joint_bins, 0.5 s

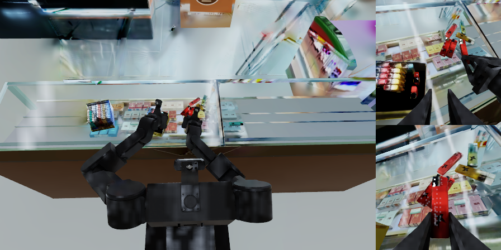R joints -27 1 43 -84 -27 -52 36, 541 -28 56, 83 5 -55, -11 -96 -26, 22. L joints 39 -33 -50 110 53 35 -58, 486 108 151, 61 -39 -68, -37 -91 19, 21. Camera -146 20 1181, 49 -2 -87, -3 -100 1

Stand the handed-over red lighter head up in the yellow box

144 155 113 110 81 211 78 30 139 146 137 117 155 135 107 59
